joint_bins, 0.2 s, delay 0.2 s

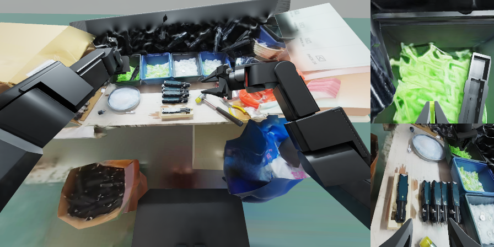R joints -34 21 24 -82 -4 69 9, 585 -43 156, 22 87 -43, 90 -2 43, 36. L joints 55 -24 -54 40 59 16 -43, 787 322 59, 57 6 -82, 11 -99 1, 4. Torso joints 117. Base. Camera 219 24 528, 50 0 -87, 0 -100 0

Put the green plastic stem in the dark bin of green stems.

128 128 128 128 128 128 128 93 128 128 128 128 128 128 128 0 128 128 128 128
